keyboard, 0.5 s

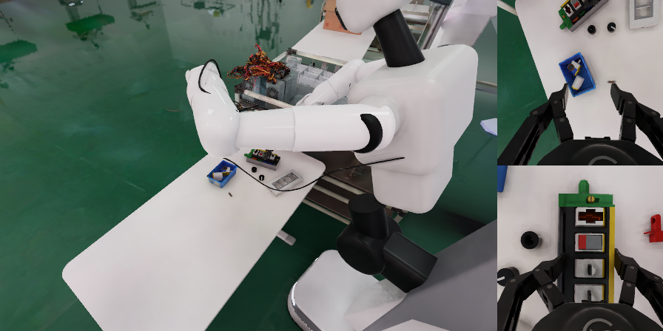R 91 951 1011, -42 89 18, 40 0 92, 64. L -73 692 790, 11 91 41, 50 30 -81, 59. Camera 997, 0 71 70, 100 0 0

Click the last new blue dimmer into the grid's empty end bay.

R> x16
